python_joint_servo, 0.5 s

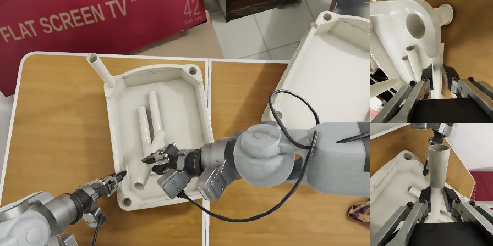R joints 17 66 -80 107 20 -13 -21, 316 202 176, 1 71 -70, 65 53 54, 24. L joints 35 2 53 -117 64 -6 4, 292 289 63, 43 -39 -81, -18 85 -50, 18. Camera 284 118 841, 20 0 -98, 4 -100 0
right.servo_j([0.305, 1.150, -1.394, 1.861, 0.341, -0.233, -0.370])
right.gripper.move(0.024)
left.servo_j([0.607, 0.026, 0.924, -2.037, 1.126, -0.098, 0.077])
left.gripper.move(0.018)

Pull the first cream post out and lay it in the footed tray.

right.servo_j([0.465, 1.362, -1.594, 1.724, -0.129, -0.177, -0.526])
right.gripper.move(0.000)
left.gripper.move(0.000)
